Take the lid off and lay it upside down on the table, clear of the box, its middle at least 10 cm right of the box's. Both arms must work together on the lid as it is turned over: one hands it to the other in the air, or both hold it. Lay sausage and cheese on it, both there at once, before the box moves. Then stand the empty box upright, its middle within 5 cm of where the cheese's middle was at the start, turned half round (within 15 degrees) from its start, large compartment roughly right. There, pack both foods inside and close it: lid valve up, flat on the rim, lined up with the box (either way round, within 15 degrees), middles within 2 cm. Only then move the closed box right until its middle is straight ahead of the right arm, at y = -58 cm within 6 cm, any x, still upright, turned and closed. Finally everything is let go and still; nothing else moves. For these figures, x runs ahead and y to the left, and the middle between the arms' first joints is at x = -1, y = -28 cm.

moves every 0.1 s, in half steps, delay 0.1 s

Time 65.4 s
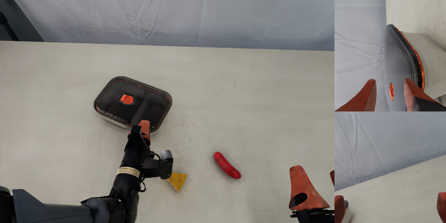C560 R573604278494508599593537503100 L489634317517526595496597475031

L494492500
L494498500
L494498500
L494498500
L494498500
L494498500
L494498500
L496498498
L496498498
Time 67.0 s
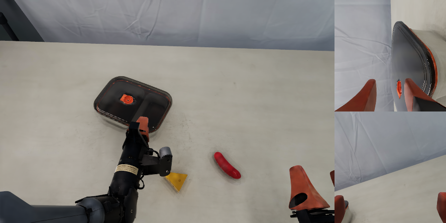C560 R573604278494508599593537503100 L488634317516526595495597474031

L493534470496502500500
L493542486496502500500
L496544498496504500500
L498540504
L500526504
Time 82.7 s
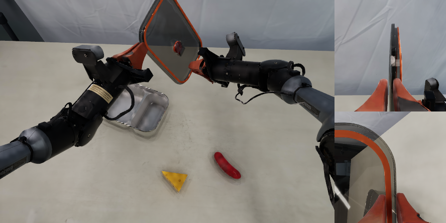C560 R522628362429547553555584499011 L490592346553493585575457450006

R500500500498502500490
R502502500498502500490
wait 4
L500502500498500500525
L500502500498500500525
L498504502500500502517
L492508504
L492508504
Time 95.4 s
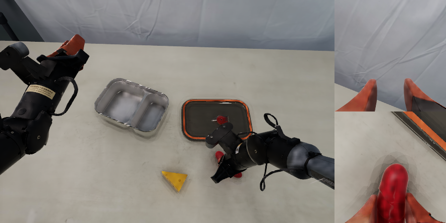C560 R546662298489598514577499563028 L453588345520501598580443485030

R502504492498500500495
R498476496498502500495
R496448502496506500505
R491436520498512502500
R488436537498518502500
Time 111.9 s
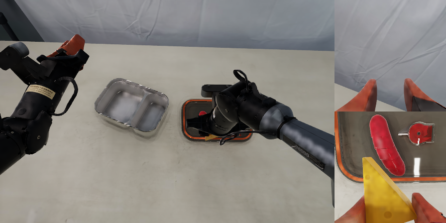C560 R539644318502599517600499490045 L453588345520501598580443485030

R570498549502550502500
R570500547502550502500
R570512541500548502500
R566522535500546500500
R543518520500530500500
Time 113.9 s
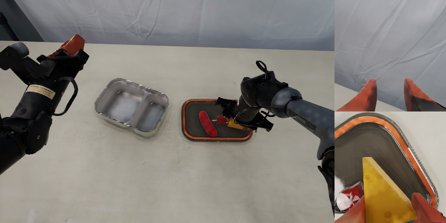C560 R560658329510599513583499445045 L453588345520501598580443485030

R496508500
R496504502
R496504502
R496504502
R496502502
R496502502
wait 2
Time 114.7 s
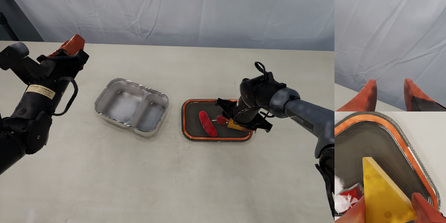C560 R560659329510599513583499445045 L453588345520501598580443485030

hold
hold
R498502500502498500516 L500500500500500500520
R498502500502498500516 L500500500500500500520
R498500498500498500510 L500500500500500500510
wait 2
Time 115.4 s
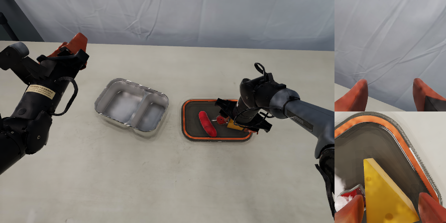C560 R559659330509598515584500445060 L453588345520501598580443485049

hold
R502472494 L508524506486504495500
R506446490498502498500 L519548511471506489500
R511424483494506498500 L529566513459506484500
R517410479492508498500 L533568512455506484500
R517424479492508498500 L534566508453506486500
R515442479492508500500 L536566504453504486500
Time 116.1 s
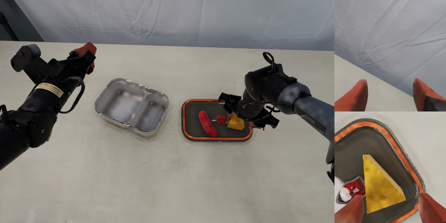C560 R561649328511599512582497443060 L456599347522521595575434497049

R509466486494506502500 L536564498453502488500
R506480492 L534564496453498488500
R502486496 L530560493453496490500
R500488498 L527558489454494492500
R500488498 L525556485452490494500
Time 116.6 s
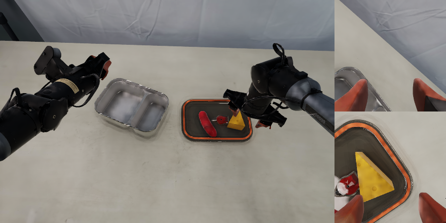C560 R563645326512599509581495441060 L462614346524552582569432523049

R500490498 L523556481452484494500
R500494500 L519554477454482498500
R500496500 L515550475456480502500
L511548471456478506500
L506546468456476508500
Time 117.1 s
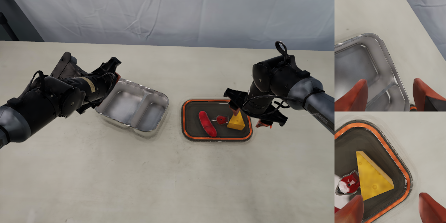C560 R562644326511599509580496441060 L466625342516576563563443552049

L502542464458474510500
L502540460461472512500
L500538456463470516500
L496538454463468520500
L492544452465466524500
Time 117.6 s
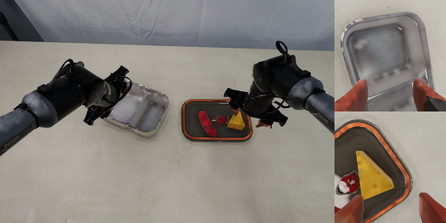C560 R562644326511599509580496441060 L467634334499591541554466577049

L488548453467466526500
L484556469477474521500
L483556483485482515500
L484550495492490510500
L490530498496494508500
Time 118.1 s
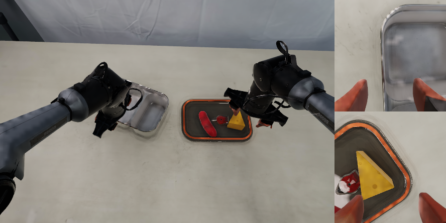C560 R562644326511599509580496441060 L465645328483595524544485589049

L490526502498496506500
L492524504
L492524504
L490522504
L490520504
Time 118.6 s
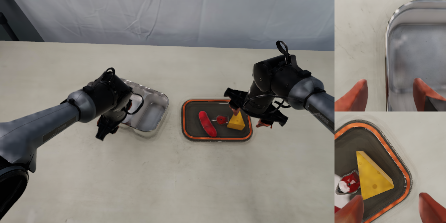C560 R562644326511599509580496441060 L465651328481596523543487590049

L490518504
L488518505
L488518505
L490512502
L490506502
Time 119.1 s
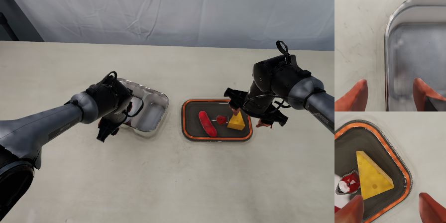C560 R562644326511599509580496441060 L464654329481595523543487589049

L492502500
L492500500
L492500500
L492500500
L492500500
L492500500
L492500500
L494500500
hold
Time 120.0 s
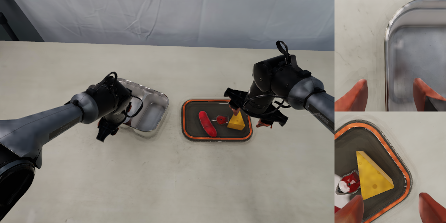C560 R562644326511599509580496441060 L463654330480595523542487590049

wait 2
L500502498500500500492
L500502500500500500492
L500500500500500500485
L500500500500500500485
L500500500500500500485
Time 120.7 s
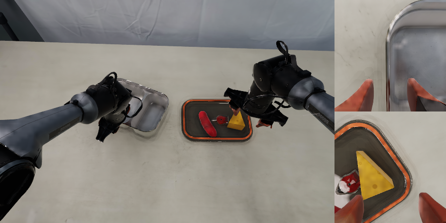C560 R562644326511599509580496441060 L463655329480595523542487590030

L500500500500500500485
L500500500500500500485
L500500500500500500488
L500500500500500500491
L500500500500500500494
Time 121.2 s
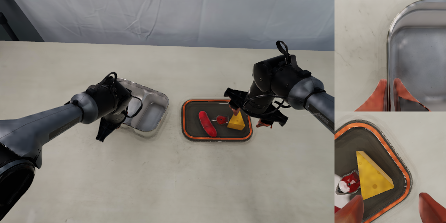C560 R562644326511599509580496441060 L463655329480595523542487590004

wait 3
L502484500500504500497
L504466502500508500497
L512450503498518500497
L520436505498528500497
L530436507500536498497
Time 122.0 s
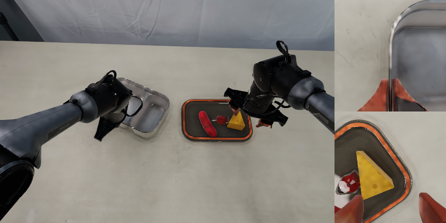C560 R562644326511599509580496441060 L463652329479595522549491587004

L536442508500542498497
L528460505500530498497
L522474501500518498497
L516480499502508496497
L514480499502504496497
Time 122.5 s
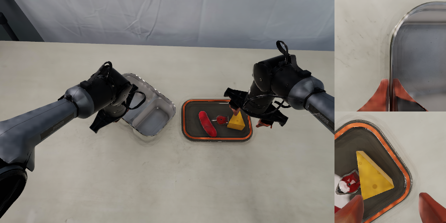C560 R562644326511599509580496441060 L466647330483596523563492578004

L514480501504504496497
L514480501504502496497
L514480501504502496497
L514480501504502496497
L514480501504502496497
L514480501504502496497
L512482503504502496497
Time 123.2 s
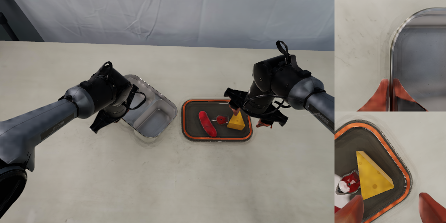C560 R562644326511599509580496441060 L466646330483596523563493577004

L510484506
L506490504
L504494502
L504494502
L504496502
L502496502
L502496502
L502496502
L502496502
L502496502
L502496502
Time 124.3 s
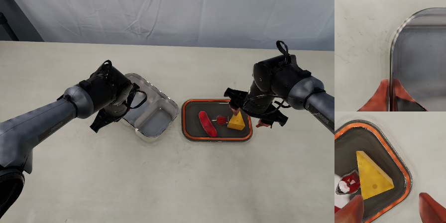C560 R562644326511599509580496441060 L467645330484596524563492577004

L502498502
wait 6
L506496502500508500497
L510494504500514500497
L516492503498522500497
L520490503498528500497
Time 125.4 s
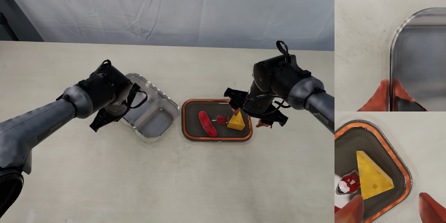C560 R562644326511599509580496441060 L468644330485596524567492574004

L526488501496538502497
L530488499494544502497
L532488498494548502497
L532490494494550502497
L530494493494550502497
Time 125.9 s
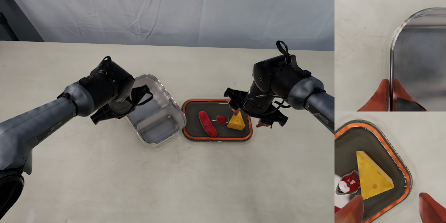C560 R562644326511599509580496441060 L473642330491597524585494553004

L532494492494552502497
L532494492494552502497
L534492492496552502497
L534494490496550500497
L533498488494550500497
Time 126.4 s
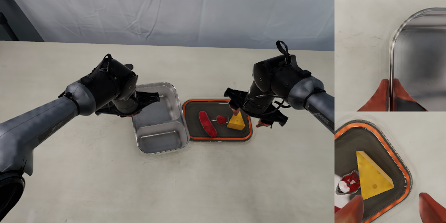C560 R562644326511599509580496441060 L479641329499597522599497516004

L533498488494550500497
L533498488496552500497
L533502486496552500497
L533504484496552500497
L535504484496550500497
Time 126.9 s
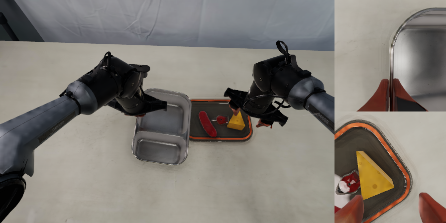C560 R562644326511599509580496441060 L486639327508598520598496480004

L535504484496550498497
L535506482496550498497
L535506482496552498497
L535506480496552498497
L535508478498552498497
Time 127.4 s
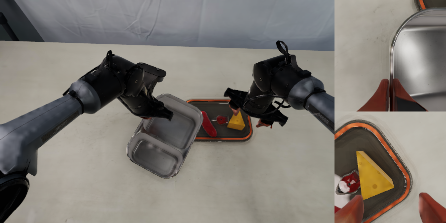C560 R562644326511599509580496441060 L492638326515597516587494450004

L535508476498552498497
L537508474498550498497
L537508474498550498497
L537508474498550498497
L537510472498552498497
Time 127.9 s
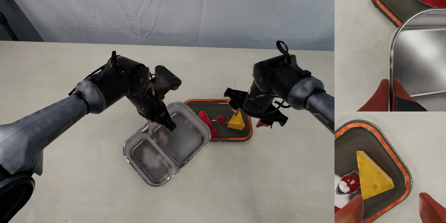C560 R562644326511599509580496441060 L499638323523597511563494423004

L535510470498552498497
L537510468498552496497
L536510466498550496497
L536512466500550496497
L536512464500550496497
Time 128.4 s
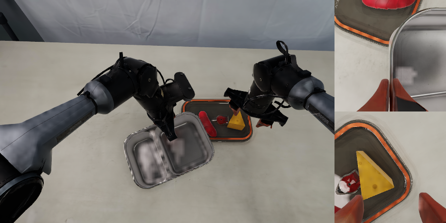C560 R562644326511599509580496441060 L506638319529596505532495405004

L536514462500550496497
L536514460500552496497
L536516458500552496497
L536518458498552498497
L536522454498550498497
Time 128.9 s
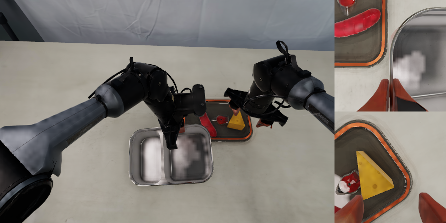C560 R562644326511599509580496441060 L514639313533594498493501400004

L536526452498550498497
L534538452496546500497
L528544457494540504497
L518540465492530504497
L509540474490518506497
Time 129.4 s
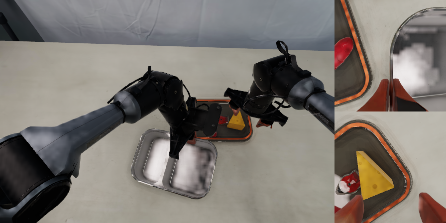C560 R562644326511599509580496441060 L521643307532594490464502407004

L503544480488512509497
L499548484488506509497
L497550484490506508497
L495550484490506508497
L495552484490506508497
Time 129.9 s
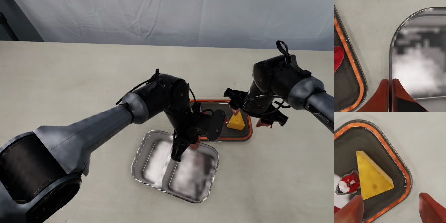C560 R562644326511599509580496441060 L523646305530594486460499409004

L495552486490504508497
L495548488490504508497
L493544488490504508497
L493542488490504508497
L491540488492504506497
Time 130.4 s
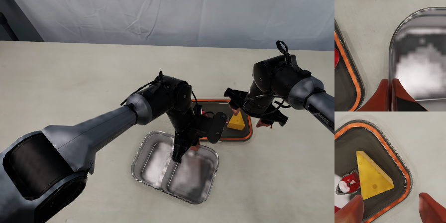C560 R562644326511599509580496441060 L523648305529595485459498409004

L491540488492502506497
L491538488492502506497
L491538488492502506497
L491538488492502506497
L491538488492502506497
L491538488492502506497
L492534490494502506497
L492526492496502504497
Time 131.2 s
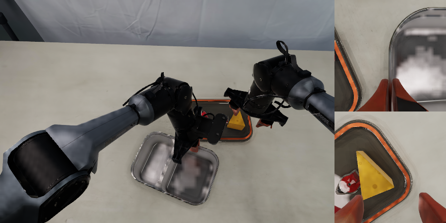C560 R562644326511599509580496441060 L523650304527595483459495409004

L496512496
L500504500
hold
hold
R500500500500500500512 L500502502502502500535
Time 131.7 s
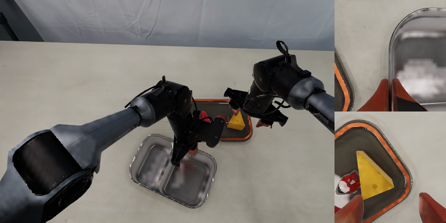C560 R562644326511599509580496441060 L522652303526595481459493409004

R500500500500500500512 L500502502502502500535
R500500500500500500506 L500498500500500500524
L500490500500500500505
L500488498
L500488498
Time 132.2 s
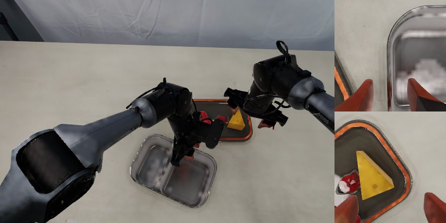C560 R562644326511599509580496441071 L522654303525595481457494410037

L500486500
R486522511506502500500 L500460500502498496500
R473544521510506502500 L498432500504498494500
R475562523510506502500 L492416508508496492500
R483576521506502500500 L487410515508492490500
R495580514 L469420531508486492500
R502582510 L450432546506482494500
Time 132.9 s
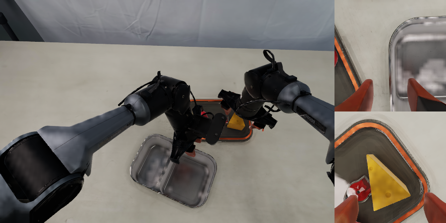C560 R559652329510599513579501438071 L522644306531594486458501409037

R502558506 L437444555504476496500
R502536502 L429454555504474498500
R502518500 L428456553504474498500
R502514500 L428456553504474496500
R502514498 L450464536504482498500
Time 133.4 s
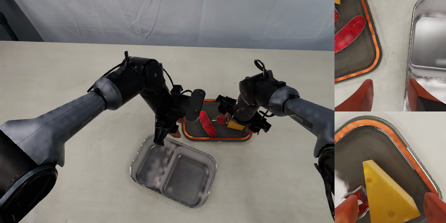C560 R559658330510599513579501438071 L511638316534594493470504405037

R502514498 L453464532504482498500
R502514498 L457464528504484496500
R502514498 L457462528506484496500
R502514498 L465468524504486496500
R502514498 L473468519506486496500
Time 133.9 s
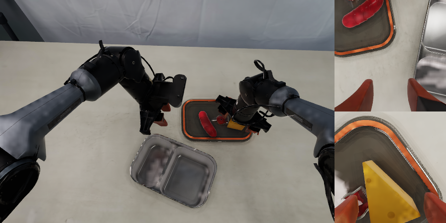C560 R559659330510599514579500438071 L501634323536593499481507402037

R500510498 L477470517504488496500
R498504500 L477470517504488496500
L477470517504490496500
L479470515504490496500
L483472513504490496500
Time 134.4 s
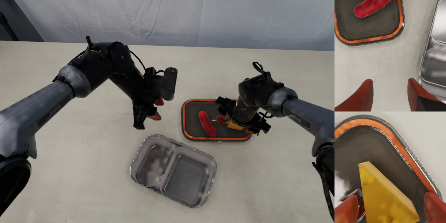C560 R560660330511599513579500439071 L498633326537593503485509402037

L483472511504490498500
L483472511504490498500
L486474509504492498500
L488476507502494498500
L490480502502494498500
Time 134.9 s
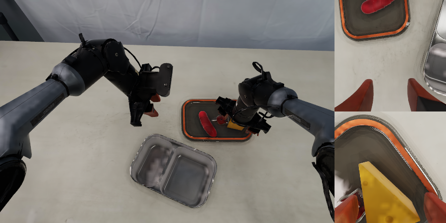C560 R560660330511599513579500439071 L496631327538592505488511401037

L492480502502494498500
L492480502
L492478502
L494478502
L494478502
L494478502
L494478502
L494478502
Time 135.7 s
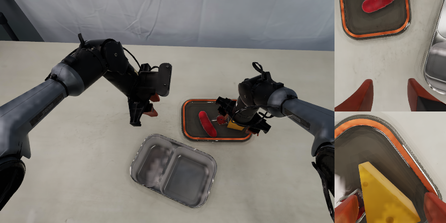C560 R560660330511599513579500439071 L495631328538592506488511401037

L494482500
L496488500
L498494498
L498498498
hold
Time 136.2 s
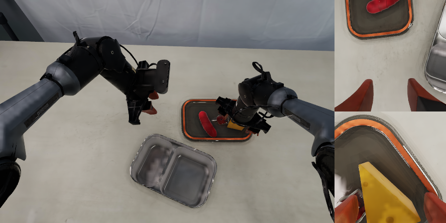C560 R560660330511599513579500439071 L495629328539592507491512401037

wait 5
R500500500500500500495
R502500498500500500495
R500500498500500500490
R500500500500500500490
R500500500500500500490
R500500500500500500490
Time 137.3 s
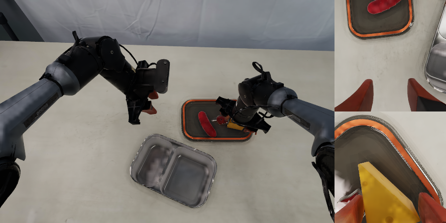C560 R560660330511599513579500439058 L495629328539592507491512401037

R500500500500500500490
R500500500500500500490
R500500500500500500490
R500500500500500500490
R500500500500500500490
